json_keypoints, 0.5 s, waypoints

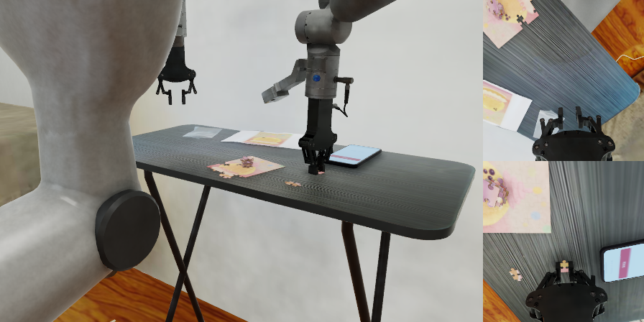R 393 -143 11, 1 0 -100, 98 -19 0, 13. L 379 210 120, 0 0 -100, -71 71 0, 23. Camera -292 -451 238, 78 56 -28, 58 -82 0
{"right": {"points": [392.5, -143.2, 130.9, 376.8, -139.5, 10.8, 409.5, -145.9, 11.0]}, "left": {"points": [379.5, 210.5, 239.9, 364.3, 225.6, 119.9, 394.7, 195.3, 119.9]}}

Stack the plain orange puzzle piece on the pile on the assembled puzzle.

{"right": {"points": [391.7, -143.6, 138.1, 378.6, -140.1, 18.1, 404.8, -145.6, 18.1]}, "left": {"points": [379.9, 210.6, 240.2, 364.9, 225.5, 120.2, 394.6, 195.2, 120.2]}}
